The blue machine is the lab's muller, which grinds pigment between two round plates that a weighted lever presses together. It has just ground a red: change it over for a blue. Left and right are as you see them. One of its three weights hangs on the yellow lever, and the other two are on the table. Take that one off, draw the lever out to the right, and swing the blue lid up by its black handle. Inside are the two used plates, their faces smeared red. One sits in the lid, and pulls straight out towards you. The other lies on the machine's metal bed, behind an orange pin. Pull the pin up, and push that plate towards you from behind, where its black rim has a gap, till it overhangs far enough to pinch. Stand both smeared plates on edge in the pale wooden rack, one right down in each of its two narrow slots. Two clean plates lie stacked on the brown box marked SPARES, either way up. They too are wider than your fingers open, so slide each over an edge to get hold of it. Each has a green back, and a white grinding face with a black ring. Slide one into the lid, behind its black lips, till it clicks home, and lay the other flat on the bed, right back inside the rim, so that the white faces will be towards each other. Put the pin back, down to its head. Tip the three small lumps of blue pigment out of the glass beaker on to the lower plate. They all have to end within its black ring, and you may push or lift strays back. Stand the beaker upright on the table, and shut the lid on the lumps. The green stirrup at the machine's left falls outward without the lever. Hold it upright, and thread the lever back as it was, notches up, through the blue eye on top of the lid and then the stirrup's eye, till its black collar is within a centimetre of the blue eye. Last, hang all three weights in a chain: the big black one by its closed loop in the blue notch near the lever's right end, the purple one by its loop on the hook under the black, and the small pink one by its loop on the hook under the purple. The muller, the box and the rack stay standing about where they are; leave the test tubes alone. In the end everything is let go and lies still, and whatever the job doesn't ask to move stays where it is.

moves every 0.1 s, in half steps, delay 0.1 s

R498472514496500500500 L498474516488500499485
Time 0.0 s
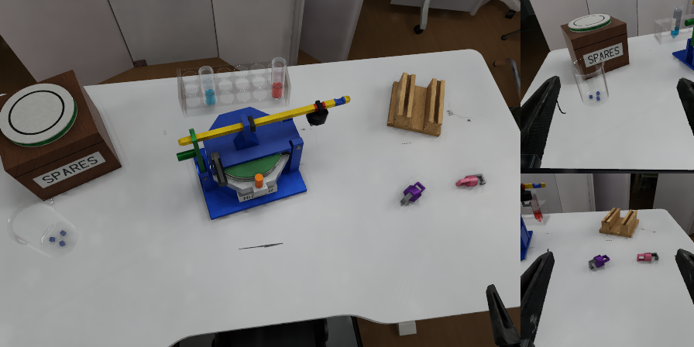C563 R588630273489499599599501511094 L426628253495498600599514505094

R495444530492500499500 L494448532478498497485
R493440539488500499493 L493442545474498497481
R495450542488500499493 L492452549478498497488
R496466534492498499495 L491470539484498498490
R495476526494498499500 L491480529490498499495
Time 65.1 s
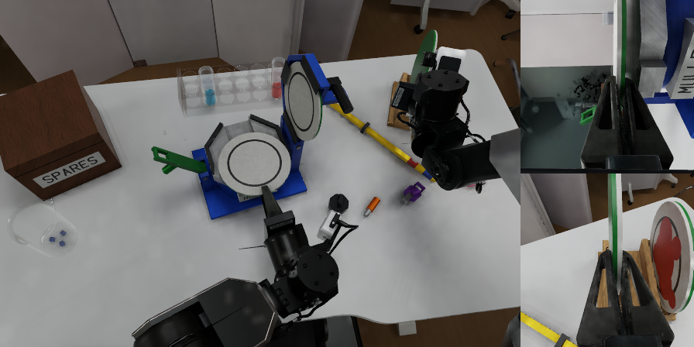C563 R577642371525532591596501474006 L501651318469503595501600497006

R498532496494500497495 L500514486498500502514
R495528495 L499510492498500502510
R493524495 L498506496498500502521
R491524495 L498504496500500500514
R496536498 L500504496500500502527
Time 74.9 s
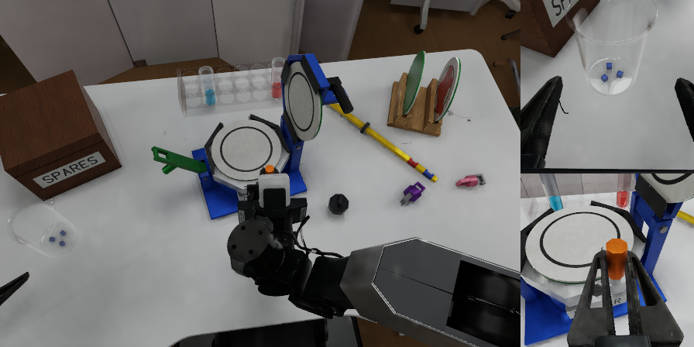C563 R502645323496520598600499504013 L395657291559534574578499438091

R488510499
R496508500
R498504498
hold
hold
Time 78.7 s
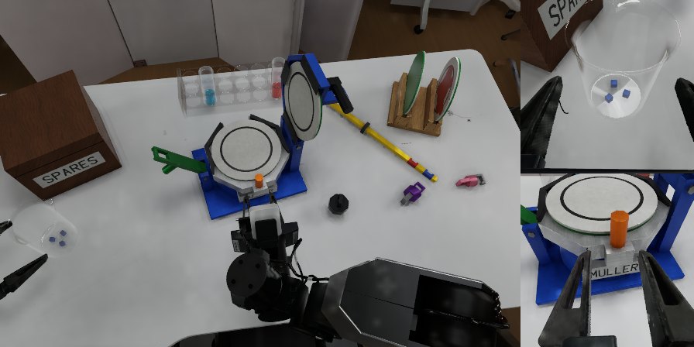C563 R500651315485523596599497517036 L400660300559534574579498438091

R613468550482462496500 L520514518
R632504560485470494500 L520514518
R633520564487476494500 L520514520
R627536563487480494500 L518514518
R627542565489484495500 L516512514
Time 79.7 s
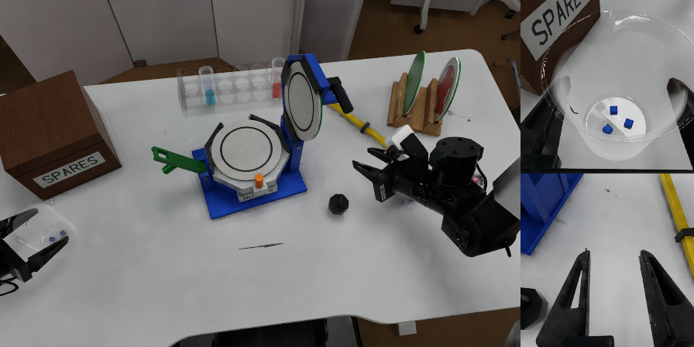C563 R550661339442547566574498567037 L406663307559533574578499438076

R603548562494492497500 L500504500500500500486
R581538550496494498500 L498478502500500502486
R562526539498498500500 L498450502500500502486
R533512524 L511420511503502508490
R518502514 L520402520506506515490
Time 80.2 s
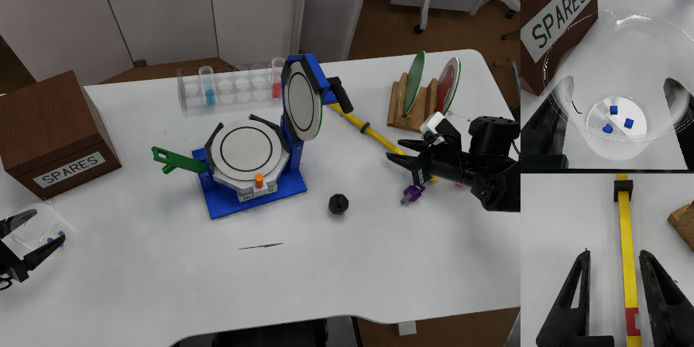C563 R569672350438552559569501572037 L407659307559535573578498438073

R507498507 L541392529509510523490
R505496505 L552386534509512529490
R504496504 L573394543512516538490
R504496504 L584402552513518542490
R504498504 L598418556511520544490
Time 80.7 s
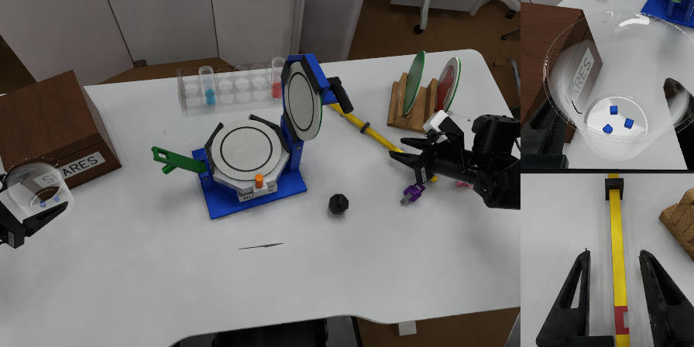C563 R570672351438552559569500572037 L418636315555546570571518432073

R504498504 L604426559511522546490
R502498504 L604442557511522546490
L600456556511522542490
L577472543508518531490
L559486533503512523490
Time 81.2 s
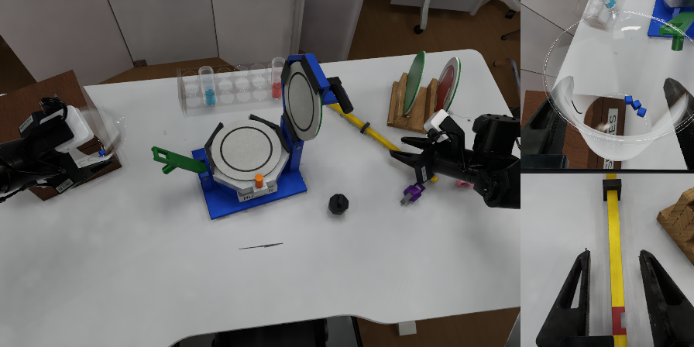C563 R570672351438551560569500572037 L441622328544561566547547425073

L532490520503506512490
L517492510503504506490
L504496504
L502496502
L502496502
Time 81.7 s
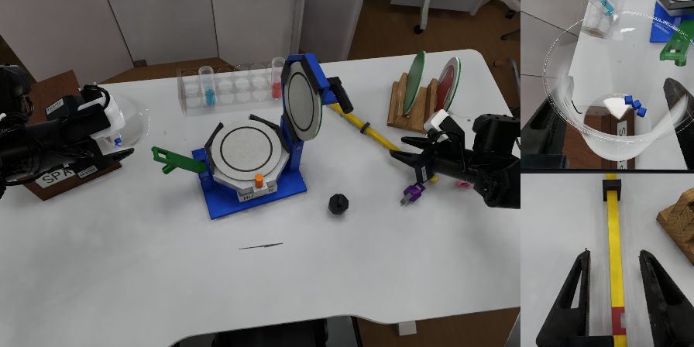C563 R570672351438551560569500572037 L447622331541564564540551424073

L500496502
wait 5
L528494519503506512490
L556488535505512527490
L592506553507518539490
L610530561507520547490
L610568557503522545490
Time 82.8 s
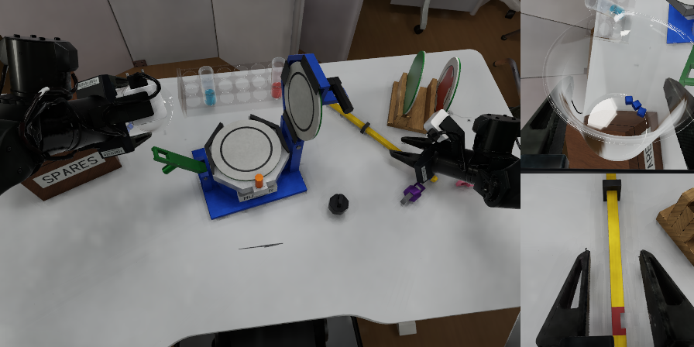C563 R570672351438551560569500572037 L457620339530569566521562425073

L602588554504520539490
L572586537506512537490
L556574523508508537490
L534546504511506540490
L525526497517504540490
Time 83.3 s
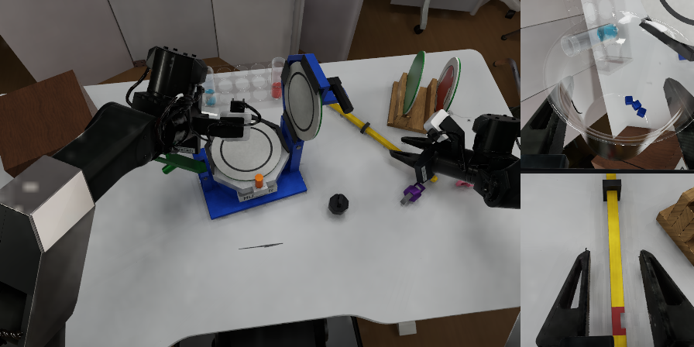C563 R570672351438551560569500572037 L474639349510574567488568427073

L519514492518502538490
L519512490514502534490
L517508490514502532490
L515508492512500532490
L515506492509500525490
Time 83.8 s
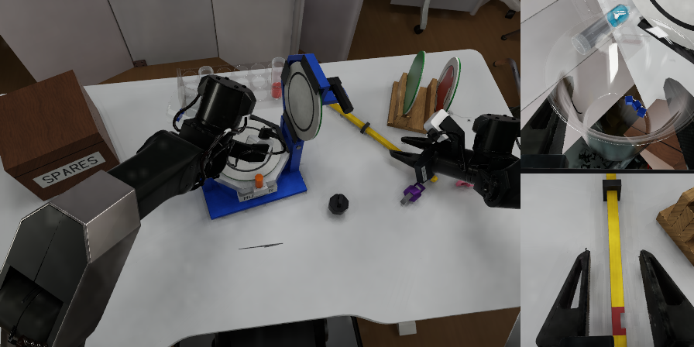C563 R570672351438551560569500572037 L477641348488562578464570439073

L515504494508502517490
L509500495507502513490
L506500497505500511490
L506498497503500508490
L506500497503500508490
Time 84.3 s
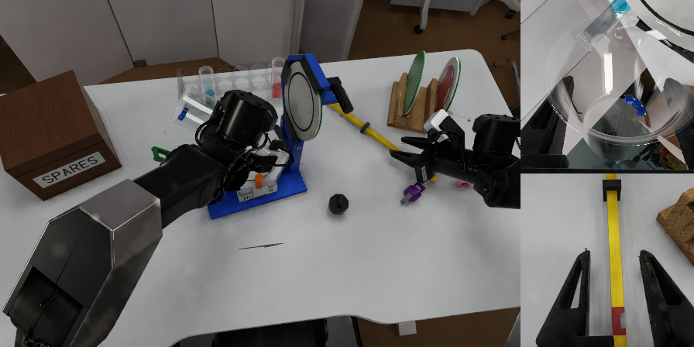C563 R570672351438551560569500572037 L480641347480555581454568443073

L506500497503500508490
L506500499503500508490
L506500499503500508490
L506498499505500509490
L506496497505502509490
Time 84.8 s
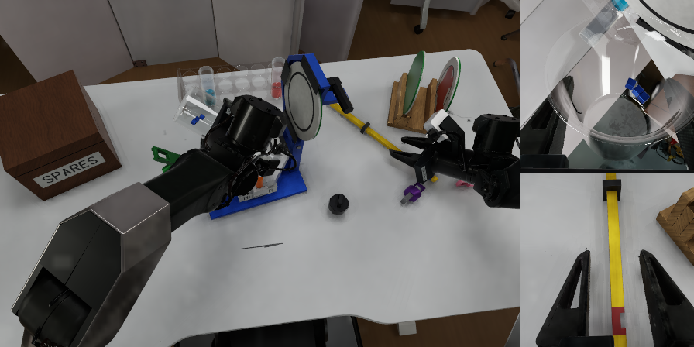C563 R570672351438551560569500572037 L480640347475551583449565444073

L506498497505502509490
L506500497505500509490
L506500497505500511490
L506502497503500508490
L504504496
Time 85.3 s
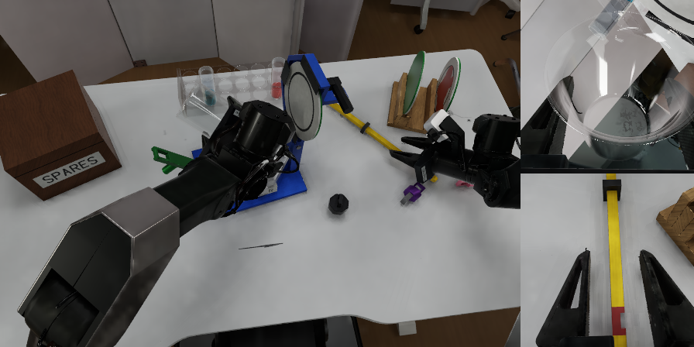C563 R570672351438551560569500572037 L482639347472545585443564448073

L502504496
hold
hold
hold
hold
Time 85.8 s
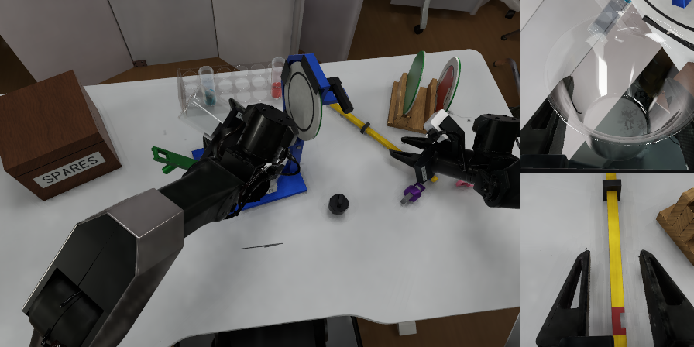C563 R570672351438551560569500572037 L482639347472544585443563448073

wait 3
L491492505494500483490
L483486508486500466490
L468474512481498453490
L462464518480496445490
L462466516478496445490
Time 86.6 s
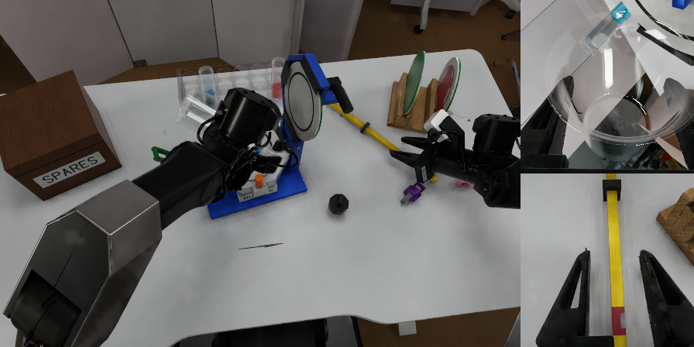C563 R570672351438551560569500572037 L481639347486560579458569440073

L460468517478496445490
L458468515478496445490
L454464513480494445490
L431446486486488450490
L410428461491484455490
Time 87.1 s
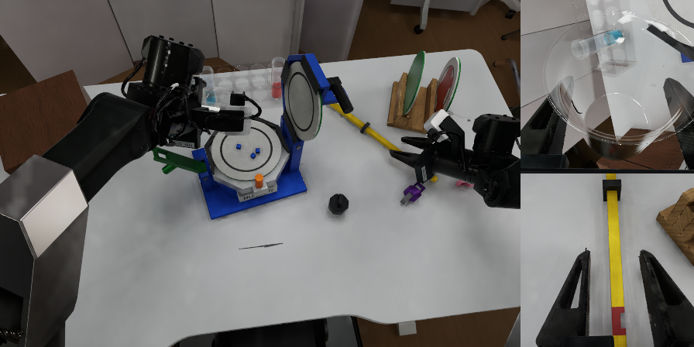C563 R570672351438551560569500572037 L474633348519574564494566425073

L394426443495480453490
L391436437496478451490
L383468432492476451490
L381488432492476449490
L381518430492476449490
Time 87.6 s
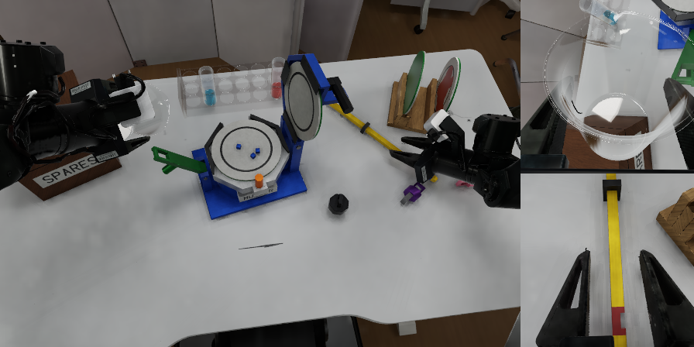C563 R570672351438551560569500572037 L451620334541565564534554423073

L385538432492476451490
L393562435489478454490
L398576440491480457490
L406588443491480459490
L412594447491480461490
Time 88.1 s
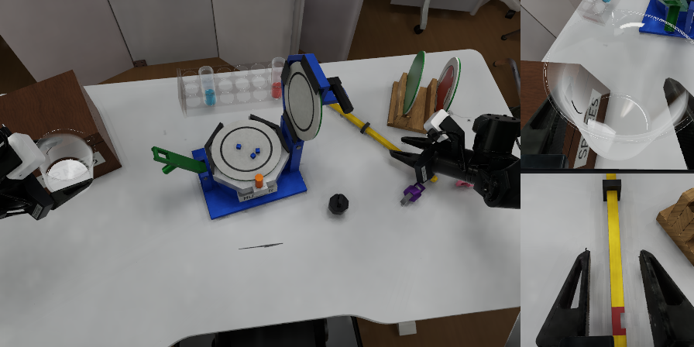C563 R570672351438551560569500572037 L426631319555549568563529428073

L421604450490482463490
L425604453490484465490
L438594461491486471490
L447580470493488475490
L468560480496492483490
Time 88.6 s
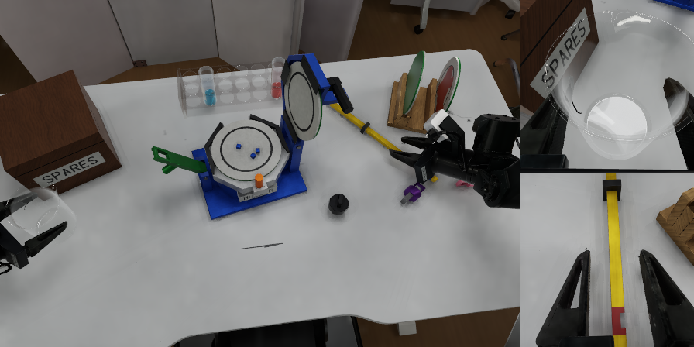C563 R570672351438551560569500572037 L410654309559537572576505435073

L479546488497494490490
L493532493
L495526495
L498516498
L498510498
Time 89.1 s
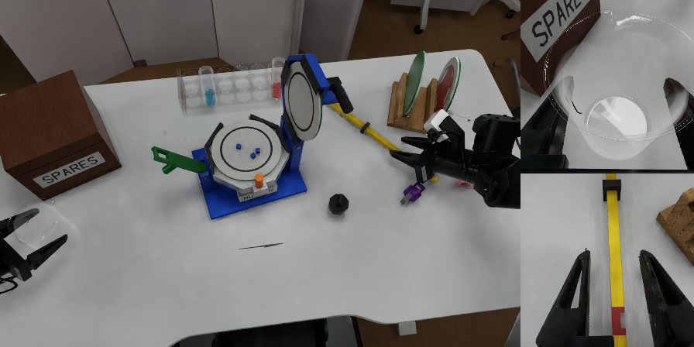C563 R570672351438551560569500572037 L407663307559534573578500437073

L498506498500500500522
L496504498500500500522
L496502500498500500515
hold
L496498500
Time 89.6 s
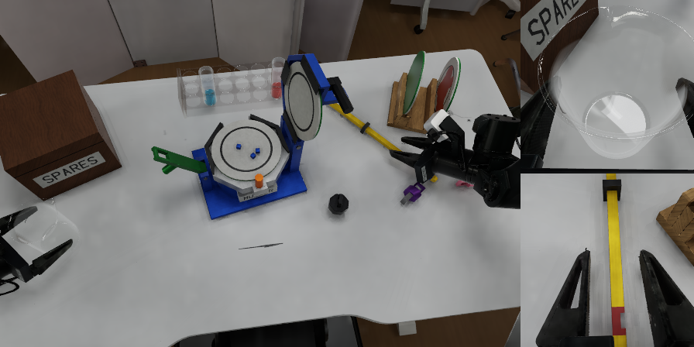C563 R570672351438551560569500572037 L407664307559534573578500437093

hold
hold
hold
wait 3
L491492491
L484486482502498498500
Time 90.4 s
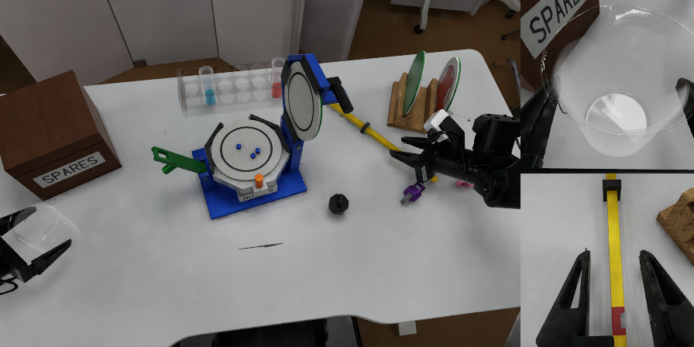C563 R570672351438551560569500572037 L406664306559534573578500437093

L478482481
L480482480
L480482480
L480480480
L480482480
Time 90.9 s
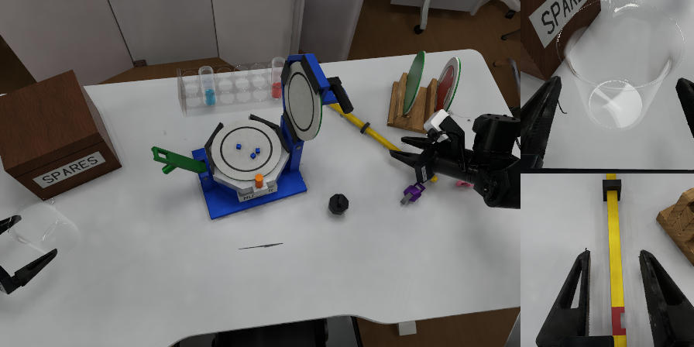C563 R570672351438551560569500572037 L402661301559534573578500438093

L480482480
L482482482498500500500
L484480484496500502500
L486462480488502503500
L489446477479504504500
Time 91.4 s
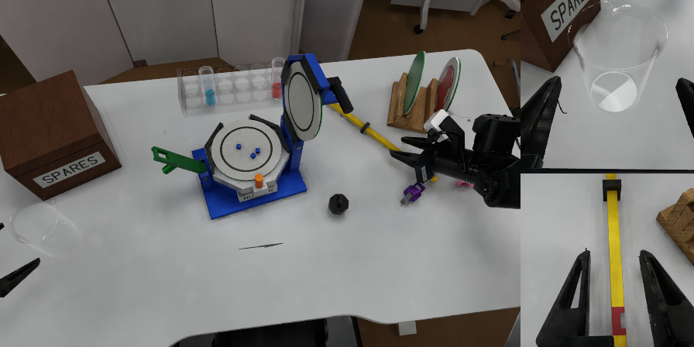C563 R570672351438551560569500572037 L398656296559536572578498437093

L496424483467506508493
L503414488454506513493
L523424525451500522487
L542442557448494530491
L567452582464488536488
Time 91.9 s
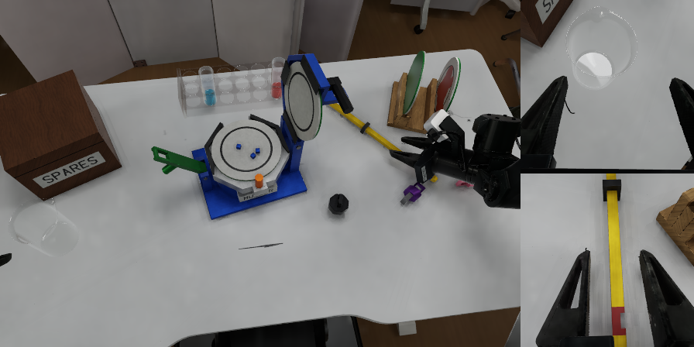C563 R570672351438551560569500572037 L399641295554567551580480443081

L580454594476480535492
L596454594493476529489
L604452593503474525493
L611452582510474517491
L618450576517476512494
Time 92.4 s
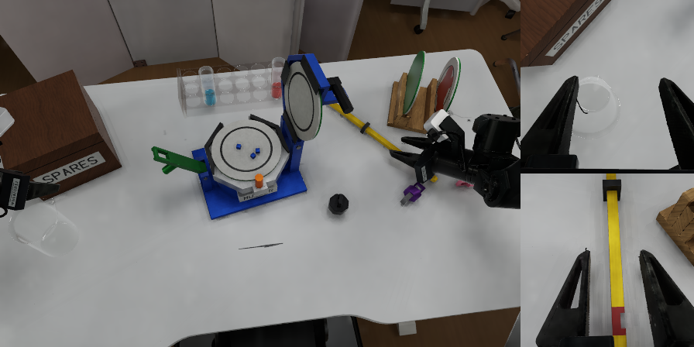C563 R570672351438551560569500572037 L417632316521586547595492471064

L623452565520476504492
L628456557522476501494
L631456548525476495492
L636458540527476491495
L637458530528478487493
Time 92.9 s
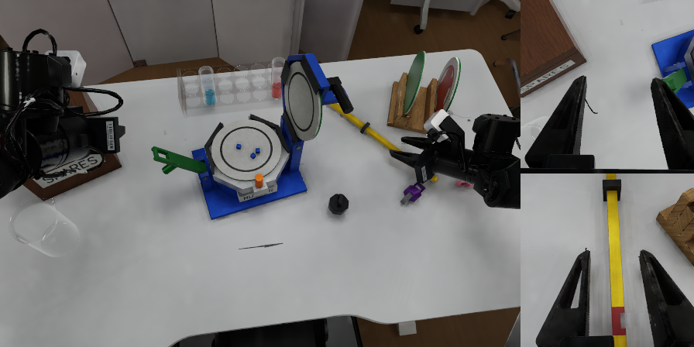C563 R570672351438551560569500572037 L444620331503576565600497500051

L642458523530480481495
L641460513531482477494
L643462503529482475500
L644464493530482469500
L647468487530484467500
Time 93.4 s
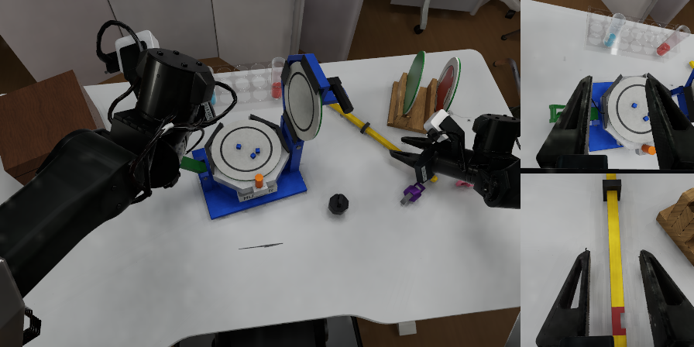C563 R570672351438551560569500572037 L475609335497556583595475520043

L646474477530486463500
L644478473531488459500
L643494466527490455500
L643508464528490451500
L634534471523490454500
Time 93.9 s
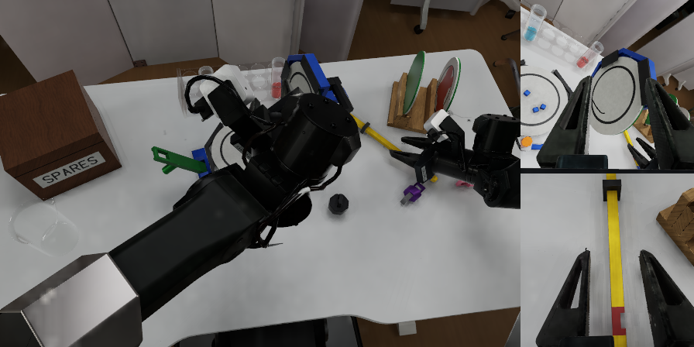C563 R570672351438551560569500572037 L507602330498532595574436523043

L625556478519494456500
L594554487514496467500
L570544490511498477500
L541524493508498487500
L521506492505500493500
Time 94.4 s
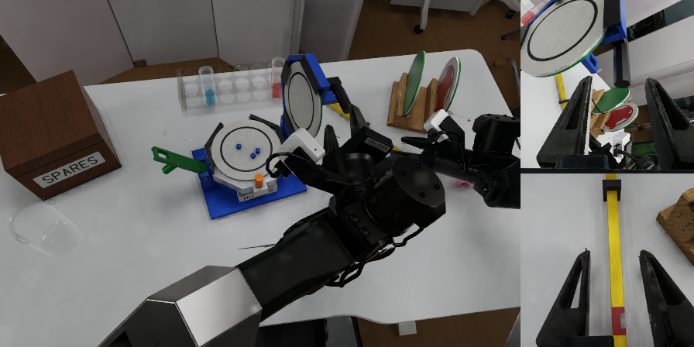C563 R570672351438551560569500572037 L529613327499519598550415517043

L511500495
L507498495
L505500495
L505500495
L505500495
L504500496
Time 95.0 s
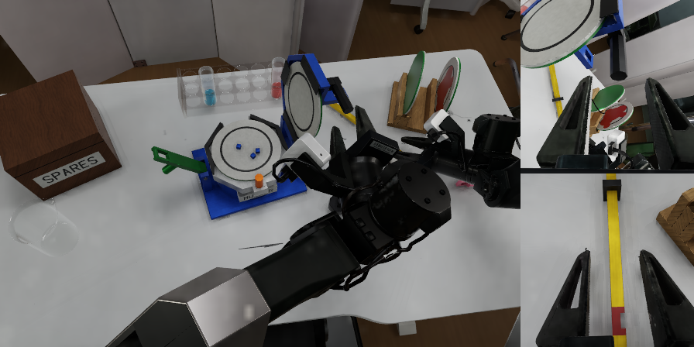C563 R570672351438551560569500572037 L531612327499517599548414515043

hold
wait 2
L498504530498500500490
L495506558498500500490
L490508567500498500490
L487514563500496502494
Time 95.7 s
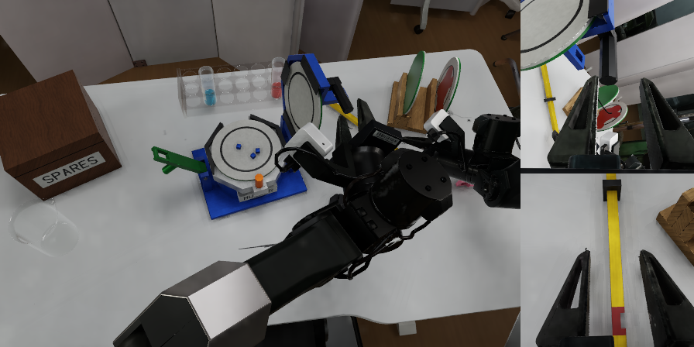C563 R570672351438551560569500572037 L532612332501517599546413514032

L493510539
L495504522
L495502509498500502484
L495500505500500502484
L497498506500500500491
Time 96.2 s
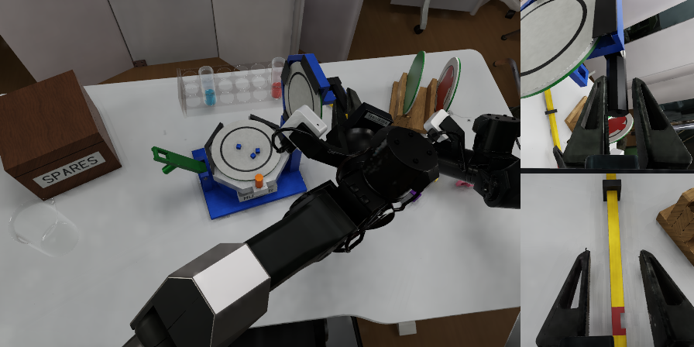C563 R570672351438551560569500572037 L531614338499518598548414516019

L497498506
L497496506
L497498506
L497498506500500498506
L497498506
L472492497498502500500
L447486488498506500500
